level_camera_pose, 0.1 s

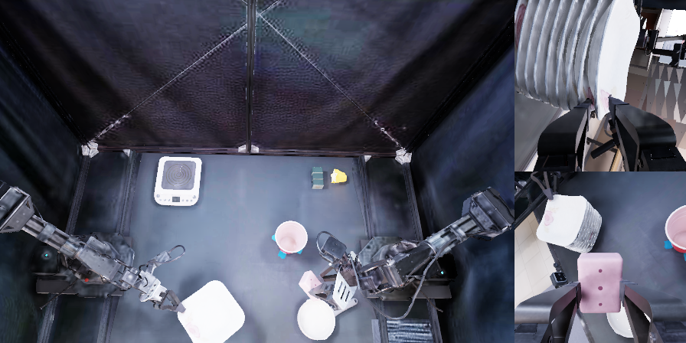R 177 961 140, -64 77 0, 49 41 77, 35. L -177 1100 94, 80 46 -38, 46 -88 -12, 15. Camera 1243, 3 90 43, 100 -3 0
R544740285436577500549541577035 L456775274580546462546412488015

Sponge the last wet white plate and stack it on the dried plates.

R547750281445583498552537577000 L454775274580546462545412488014
